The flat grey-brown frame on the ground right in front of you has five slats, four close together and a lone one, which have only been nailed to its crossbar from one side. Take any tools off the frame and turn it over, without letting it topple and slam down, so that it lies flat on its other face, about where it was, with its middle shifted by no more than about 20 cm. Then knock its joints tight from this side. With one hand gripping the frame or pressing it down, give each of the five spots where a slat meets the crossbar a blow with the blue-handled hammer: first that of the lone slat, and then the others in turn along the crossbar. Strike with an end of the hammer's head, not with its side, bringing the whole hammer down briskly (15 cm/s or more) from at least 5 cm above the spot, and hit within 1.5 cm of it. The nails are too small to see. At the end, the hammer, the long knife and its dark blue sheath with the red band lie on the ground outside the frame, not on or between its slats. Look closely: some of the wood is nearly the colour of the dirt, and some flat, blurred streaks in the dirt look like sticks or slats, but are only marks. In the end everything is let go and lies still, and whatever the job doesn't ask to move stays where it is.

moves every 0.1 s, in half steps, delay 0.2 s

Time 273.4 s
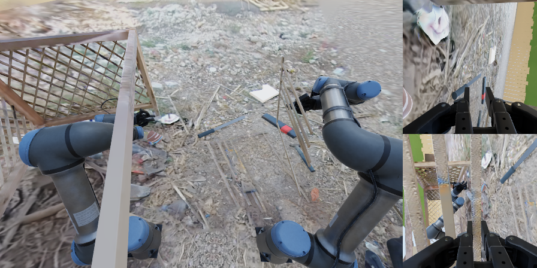C549 R612641419404527509527596498014 L417684444578538549528407525024

L515496508502502500500
L553488535504506499500
L615476566508510499500
L684466593513516496500
L750456599515520494500
L810444590518524487500
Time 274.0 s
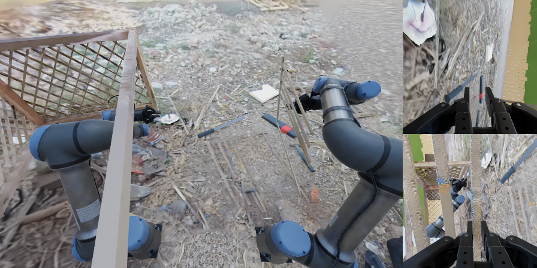C549 R612641419404527509527596498014 L435679454581535547529406519024

L715462551512516490500
L743456525512520486500
L800444494513524480500
L769450491511522481500
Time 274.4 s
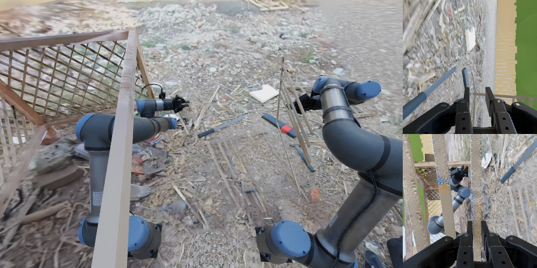C549 R612641419404527509527596498014 L478671466588525539524403507024

L766452452508524475500
L800442407507530469500
L762450413506526473500
L734456386502526472500
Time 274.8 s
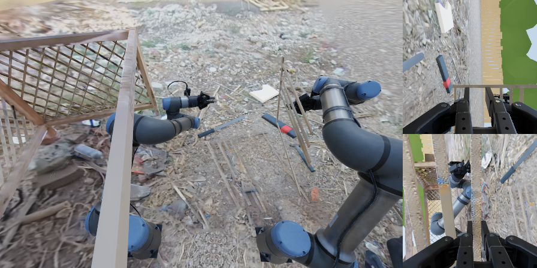C549 R612641419404527509527596498014 L537658458597506524507400496024

L733450352499530467500
L705460366498528473500
L660468367495526477500
L643470362497526477500
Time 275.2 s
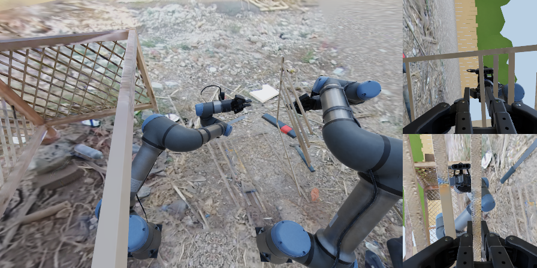C549 R612641419404527509527596498014 L581649433599486505487401497024

L660464332496530473500
L591484395497518483500
L537496455497508493500
L509504491
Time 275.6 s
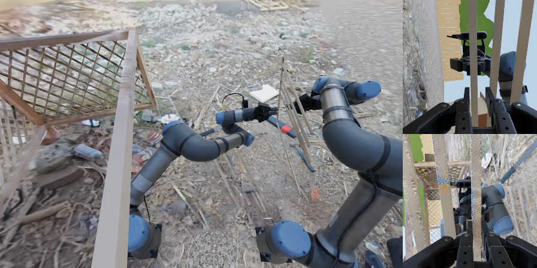C549 R612641419404527509527596498014 L603643409596473491473404501024

L500506500
L500504500
L500504500
hold
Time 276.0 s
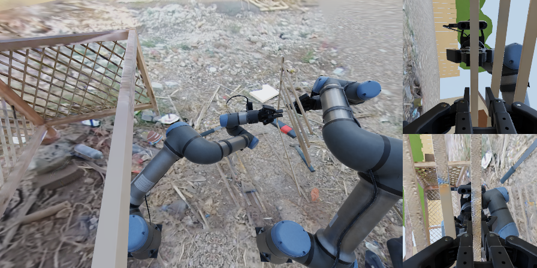C549 R612641419404527509527596498014 L604643409596473491473404502024

hold
L518498501
L551488496
L566484494
L543490495
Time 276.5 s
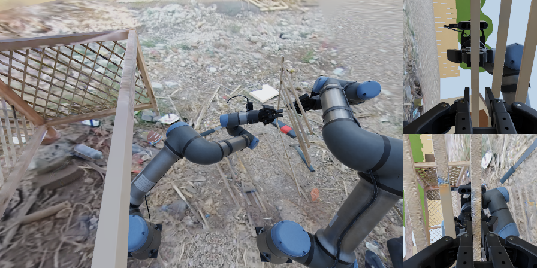C549 R612641419404527509527596498014 L607643409596473491473404502024

L514500498
hold
hold
hold
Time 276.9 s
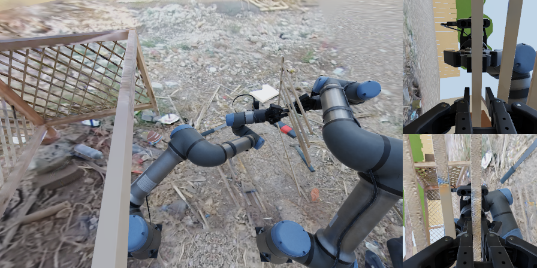C549 R612641419404527509527596498014 L612641408596473491473404502024

L500502500500500500476
L500500500500500500476
L500500500500500500477
L500498500500500500485
L500498500500500500485
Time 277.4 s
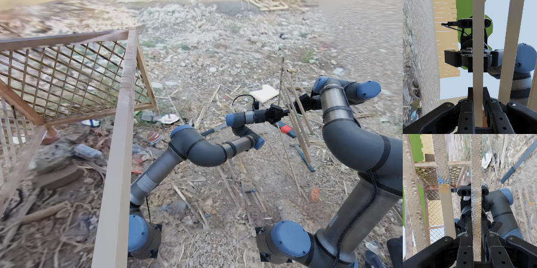C549 R612641419404527509527596498014 L613641408596473491473404502015

L500498500500500500485
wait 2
R500500500500500500514
R500500500500500500511
R509498497500500500511
R516496498500500500505
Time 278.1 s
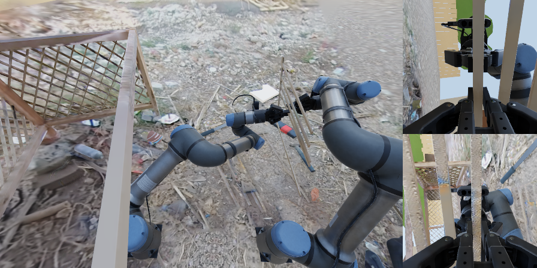C549 R612641419404527509527596498020 L613642408596473491474404502015

R523494497
R514496500
R518490499500502500517
R523482497500502500517
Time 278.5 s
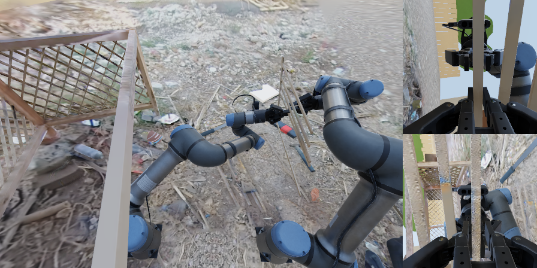C549 R615641419404527509527596498025 L613642408596473491474404502015

R535474497500500500517
R535472497500500500505
R524484500
R510494500
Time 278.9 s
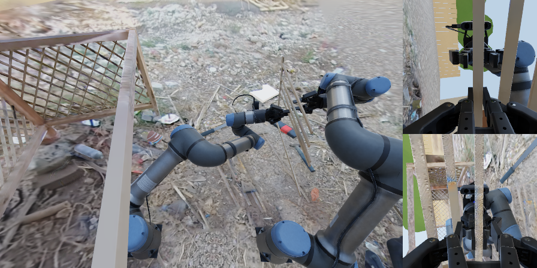C549 R620637419404527509527596498042 L613641408596473491474404502015

hold
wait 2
R524500473497502495500
R581508405491508482500
R641518321481518465500
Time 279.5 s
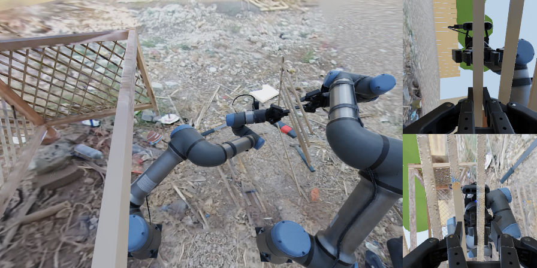C549 R624637416405529510529596497042 L613641408596473491473404502015

R672528268473528451500
R653534271471532451500
R605528332477526464500
R545512418488514484500
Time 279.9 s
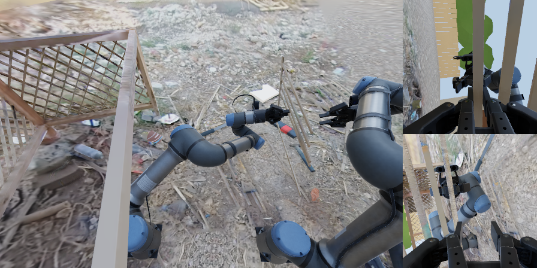C549 R651642378419556517551582476042 L613641408596473491473404502015

R509500479497504495500
hold
hold
hold
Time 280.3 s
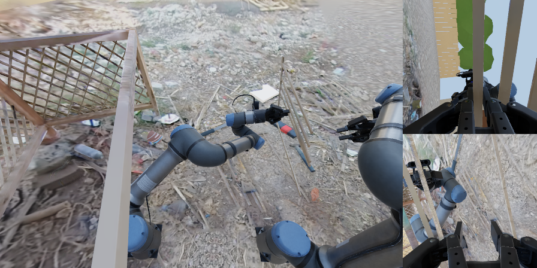C549 R655643371422560519554579471042 L613641408596473491473404502015

hold
L502500502
L505500505500498502490
L511500508501496506490
L518502513500494510490
L524496516502494512490
L529496521503492517490
L531496523505492521490
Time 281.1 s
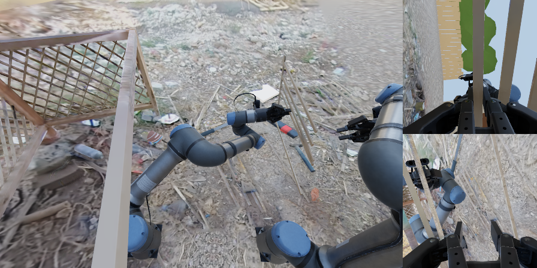C549 R655643371422560519554579471042 L616641411598480494480402500015

L533498523507492523490
L533506523506492525490
L533510521508492530490
L529512519509494532490
